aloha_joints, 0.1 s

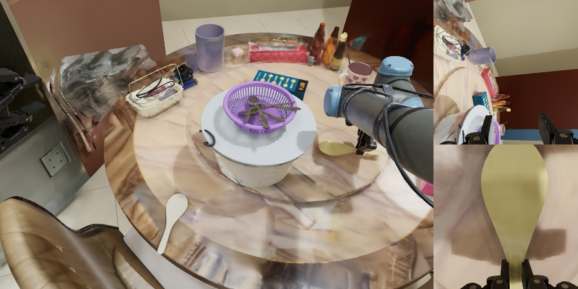R joints -105 -121 -90 -61 88 -86, 594 -610 68, 0 0 -100, 94 -34 0, 15. L joints -55 -65 -126 -30 23 -46, 507 202 489, 80 -56 -24, 14 -23 96, 50. Camera -4 -23 854, 66 -13 -74, -19 -98 0
[-0.954, -1.129, -2.197, -0.522, 0.406, -0.806, 0.57, -1.839, -2.109, -1.565, -1.059, 1.544, -1.494, 0.17]

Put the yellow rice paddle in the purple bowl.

[-0.954, -1.129, -2.197, -0.522, 0.406, -0.806, 0.58, -1.816, -2.098, -1.476, -1.172, 1.545, -1.413, 0.00]
